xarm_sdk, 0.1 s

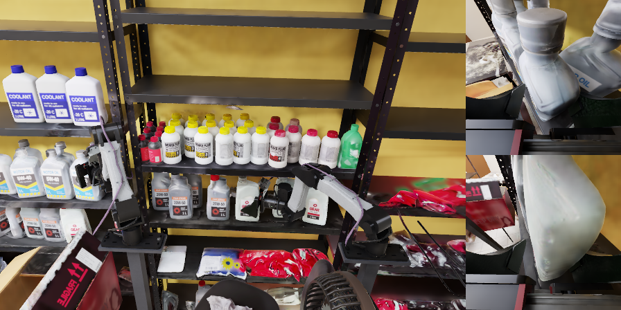R 418 15 79, 30 95 -4, 95 -30 0, 87. L 358 715 242, 52 85 -10, 85 -53 -1, 87. Camera -806 45 986, 88 3 -47, 4 -100 2
right.set_servo_cartesian([417.6, 15.3, 79.0, 179.2, -87.7, 73.4])
right.set_gripper_position(850)
left.set_servo_cartesian([357.7, 715.1, 241.8, -174.0, -84.0, 52.3])
left.set_gripper_position(850)

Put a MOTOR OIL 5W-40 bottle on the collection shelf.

right.set_servo_cartesian([417.7, 13.3, 76.1, 195.6, -86.6, 57.3])
left.set_servo_cartesian([357.7, 716.1, 244.8, -175.6, -84.7, 54.1])
